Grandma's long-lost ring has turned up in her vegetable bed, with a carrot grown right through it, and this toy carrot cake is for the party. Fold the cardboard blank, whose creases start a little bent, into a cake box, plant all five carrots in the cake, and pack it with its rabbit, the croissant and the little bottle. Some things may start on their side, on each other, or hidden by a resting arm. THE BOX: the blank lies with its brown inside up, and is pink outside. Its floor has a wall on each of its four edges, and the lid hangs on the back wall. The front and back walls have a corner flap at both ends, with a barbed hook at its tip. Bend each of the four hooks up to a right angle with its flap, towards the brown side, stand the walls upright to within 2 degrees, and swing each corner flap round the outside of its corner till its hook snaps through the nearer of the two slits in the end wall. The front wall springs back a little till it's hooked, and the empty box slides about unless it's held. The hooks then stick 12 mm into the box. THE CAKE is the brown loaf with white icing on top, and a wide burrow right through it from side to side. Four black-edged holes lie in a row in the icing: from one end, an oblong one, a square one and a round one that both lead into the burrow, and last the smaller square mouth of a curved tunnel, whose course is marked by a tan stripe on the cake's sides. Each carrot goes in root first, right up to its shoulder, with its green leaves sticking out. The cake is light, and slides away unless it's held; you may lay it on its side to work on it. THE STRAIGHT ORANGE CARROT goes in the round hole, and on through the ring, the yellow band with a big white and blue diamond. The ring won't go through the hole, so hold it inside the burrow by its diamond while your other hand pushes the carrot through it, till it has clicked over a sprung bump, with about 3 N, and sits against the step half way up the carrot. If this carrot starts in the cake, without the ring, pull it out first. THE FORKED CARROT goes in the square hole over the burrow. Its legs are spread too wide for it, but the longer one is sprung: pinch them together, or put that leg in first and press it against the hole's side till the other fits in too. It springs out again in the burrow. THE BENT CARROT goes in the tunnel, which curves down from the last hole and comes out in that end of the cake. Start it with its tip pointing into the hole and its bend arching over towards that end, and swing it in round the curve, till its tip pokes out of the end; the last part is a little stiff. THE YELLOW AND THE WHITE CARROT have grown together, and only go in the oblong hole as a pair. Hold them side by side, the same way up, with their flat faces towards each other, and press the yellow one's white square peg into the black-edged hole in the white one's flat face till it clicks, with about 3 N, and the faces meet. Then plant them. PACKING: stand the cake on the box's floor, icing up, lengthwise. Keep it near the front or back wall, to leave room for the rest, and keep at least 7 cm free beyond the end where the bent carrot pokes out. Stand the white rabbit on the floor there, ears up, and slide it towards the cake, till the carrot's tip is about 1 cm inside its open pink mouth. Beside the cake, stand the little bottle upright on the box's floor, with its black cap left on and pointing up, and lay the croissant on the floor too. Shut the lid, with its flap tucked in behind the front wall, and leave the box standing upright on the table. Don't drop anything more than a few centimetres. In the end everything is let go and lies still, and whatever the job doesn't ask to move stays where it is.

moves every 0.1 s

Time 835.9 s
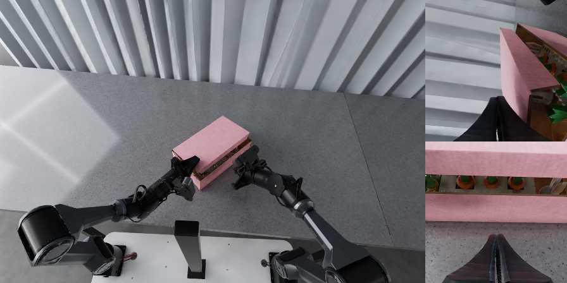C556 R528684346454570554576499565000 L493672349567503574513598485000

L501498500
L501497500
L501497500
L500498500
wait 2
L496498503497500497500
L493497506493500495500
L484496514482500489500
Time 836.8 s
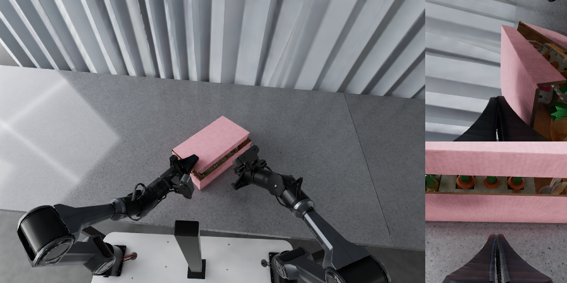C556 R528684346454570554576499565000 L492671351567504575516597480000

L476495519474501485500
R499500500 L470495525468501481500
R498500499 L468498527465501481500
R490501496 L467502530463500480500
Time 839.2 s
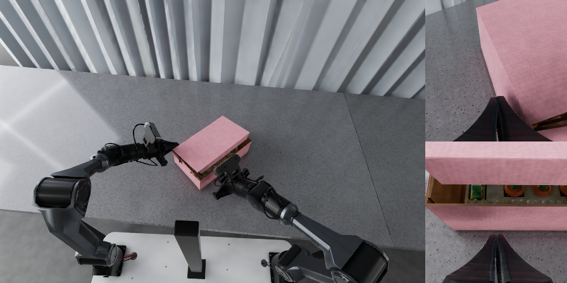C556 R513687339454571553576501565000 L473687371581537546550500413000

R496499503 L494497508501494500500
R496499503 L493497508501494500500
R497499503 L493497508501494500500
R497498503 L494497507501495500500
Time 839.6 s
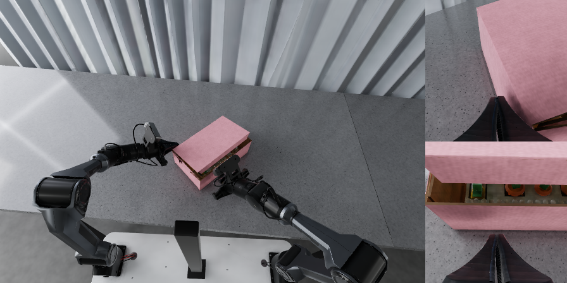C556 R513688339454571553576500565000 L473687371581537546550500413000

R496498502 L495497507501495500500
R496498502 L495497507501495500500
R497498503 L495497507501495500500
R497498503 L495497507501495500500
R497498503 L495497507501495500500
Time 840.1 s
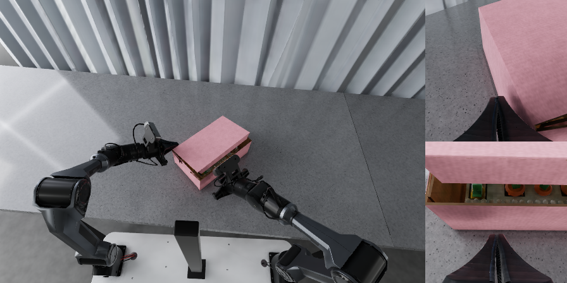C556 R513688339454571553576500565000 L472687372580537548551500414000

R496498502 L496497505501496500500
R496498502 L497498503
R496498502 L499498501
R497498503
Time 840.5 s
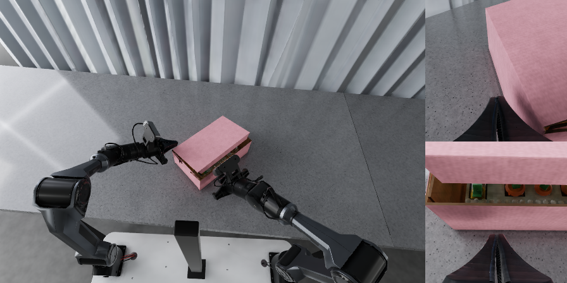C556 R513688339454571553576500565000 L472687373579537550554500416000

R497498503
R497498502
R498499502
R498499502
R498498502
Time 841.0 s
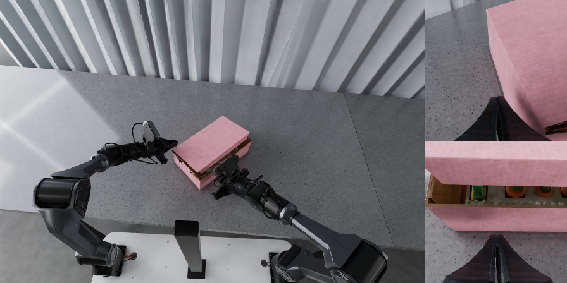C556 R513687339454571554576500565000 L472687374578536550554501416000

R498499502
R498499502
R498499502
R497499503 L501501498
R496498504 L502501497
R494498506 L504502495
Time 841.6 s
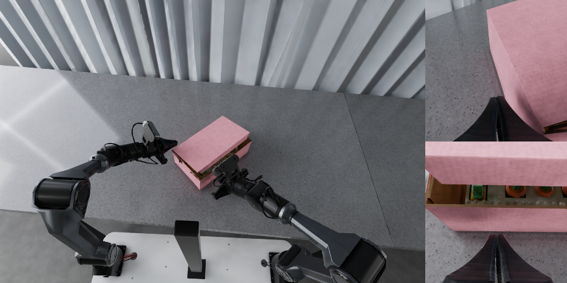C556 R513688339454571553576500565000 L472687373578536551554501416000

R492496508 L507502493
R491495509 L509502491
R490495510 L510502490
R492495508 L509502491
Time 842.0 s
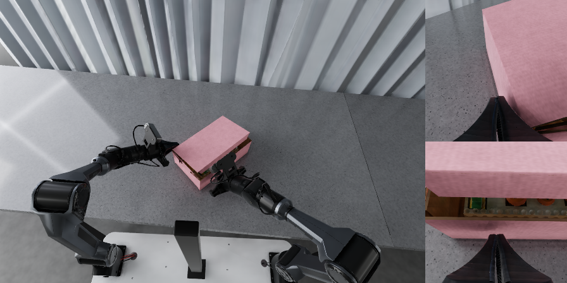C556 R511688342454571553576500565000 L473687371578536551555501416000

R493495507 L508502492
R494495506 L507502493
R494495506 L507502494
R494495505 L508501493
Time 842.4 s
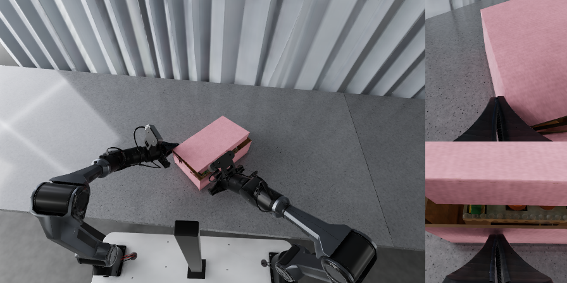C556 R510689343455572553576500565000 L474687370577536553556501417000

R494494506 L509502491
R494493506 L510502491
R494492506502499502500 L511502490499504499500
R494491505503499502500 L511502490499504499500
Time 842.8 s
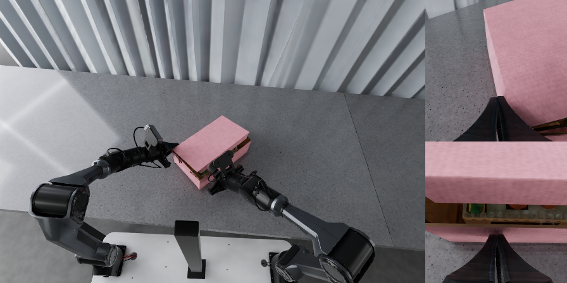C556 R509689343455572552575500566000 L474687370576536555558501419000

R494491505503499502500 L511502490499505499500
R495491505503500503500 L511502490500505500500
R495490505503499502500 L511502490500505500500
R495490505503500502500 L511502490500505500500
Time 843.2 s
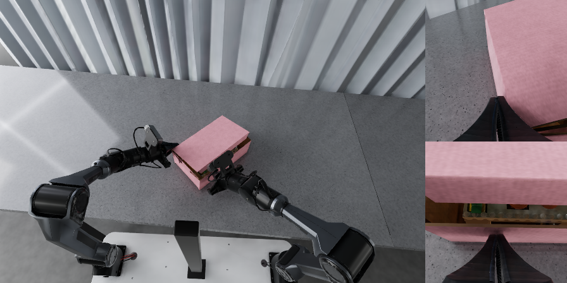C556 R509689343455573552575500566000 L474687370575536555558501419000

R495491505503500503500 L511502490499505499500
R495491505503500503500 L511502490499505499500
R495490505503499503500 L511502490499505499500
R495490506503500503500 L511502490499505499500
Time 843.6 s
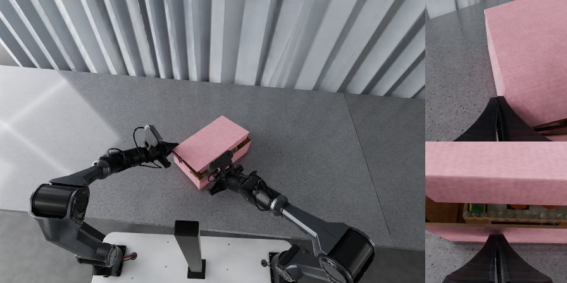C556 R509689343455573552575500566000 L474687370575536555559501419000

R495491506503500502500 L511502490499506499500
R495490506503500503500 L511502490499506500500
R495490506503500503500 L511502490499505499500
R495490506503500502500 L511502490499505499500
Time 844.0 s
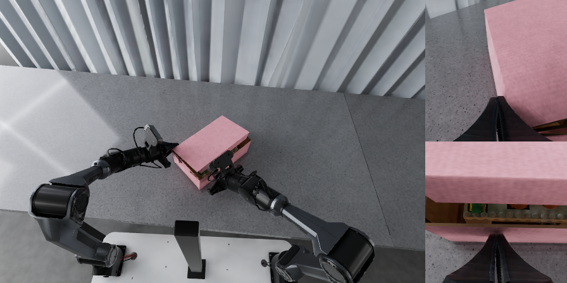C556 R509689343455573552575500566000 L474687370575536555559501419000

R495490506503500502500 L511502490500505500500
R495490505503500503500 L511502490500505500500
R495490506503500503500 L511502490500505500500
R495490506503499503500 L511502491499506499500
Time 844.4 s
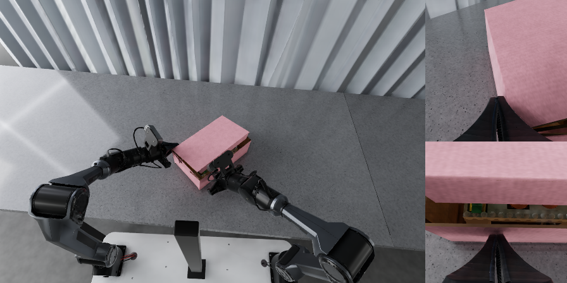C556 R509689343455573552575500566000 L474687370575536555559501419000

R495490506503500503500 L511502490499506499500
R495490506503500503500 L511502490499505499500
R495490506503500503500 L511502491499505499500
R495490506504500502500 L511502490499506500500
